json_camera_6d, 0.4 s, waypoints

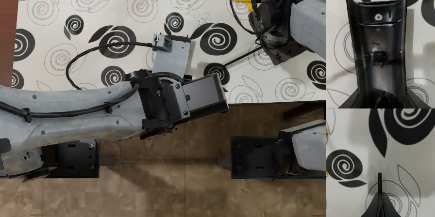R 216 -133 720, 25 -1 97, 44 89 -10, 3. L 11 -50 715, 10 -33 94, 99 14 -5, 38. Camera 725, -1 -15 -99
{"right": {"position": [0.216, -0.133, 0.720], "rotation": [0.863, -0.451, -0.225, 0.441, 0.892, -0.098], "gripper": 0.003}, "left": {"position": [0.011, -0.050, 0.715], "rotation": [0.114, -0.935, -0.337, 0.989, 0.140, -0.054], "gripper": 0.038}}

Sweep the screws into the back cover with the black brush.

{"right": {"position": [0.219, -0.118, 0.731], "rotation": [0.862, -0.460, -0.214, 0.439, 0.887, -0.141], "gripper": 0.000}, "left": {"position": [0.006, -0.051, 0.724], "rotation": [0.134, -0.937, -0.323, 0.988, 0.151, -0.027], "gripper": 0.000}}
